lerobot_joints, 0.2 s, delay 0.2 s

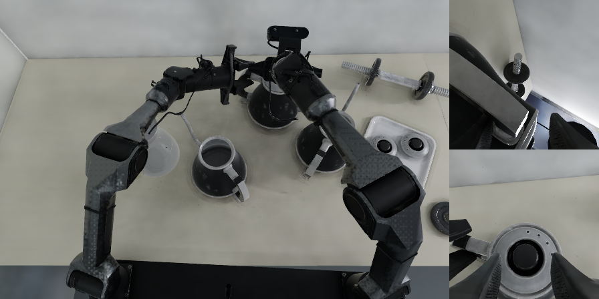R joints 30 114 -107 -26 54 44, 498 -109 239, 63 -6 -77, -9 -100 0, 41. L joints -19 138 -109 -86 44 -8, 542 -30 164, 40 -85 -34, 49 -12 87, 46. Camera 4 -2 869, 40 4 -92, 3 -100 -3
{"right_j1.pos": 29.8, "right_j2.pos": 114.5, "right_j3.pos": -106.9, "right_j4.pos": -25.6, "right_j5.pos": 54.3, "right_j6.pos": 44.0, "right_grip.pos": 41, "left_j1.pos": -18.7, "left_j2.pos": 137.6, "left_j3.pos": -108.9, "left_j4.pos": -85.8, "left_j5.pos": 43.8, "left_j6.pos": -7.9, "left_grip.pos": 46}

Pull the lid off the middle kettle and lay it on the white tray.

{"right_j1.pos": 29.8, "right_j2.pos": 114.5, "right_j3.pos": -106.9, "right_j4.pos": -25.6, "right_j5.pos": 54.3, "right_j6.pos": 44.0, "right_grip.pos": 42, "left_j1.pos": -19.1, "left_j2.pos": 138.9, "left_j3.pos": -110.1, "left_j4.pos": -84.2, "left_j5.pos": 44.2, "left_j6.pos": -8.6, "left_grip.pos": 47}
